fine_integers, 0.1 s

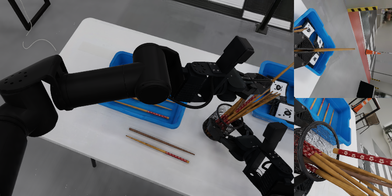R 515 -55 94, 64 66 -41, 55 -75 -36, 86. L 568 -114 278, 55 -76 -36, -77 -62 13, 6. Camera 136 43 835, 42 18 -89, 40 -92 0
51518,-5479,9408,-21728,-4352,-11847,8589,56823,-11424,27846,20193,-8650,12966,600

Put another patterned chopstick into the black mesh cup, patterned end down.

51521,-5498,9386,-21717,-4356,-11869,4473,57659,-11909,27421,20163,-8487,13117,0
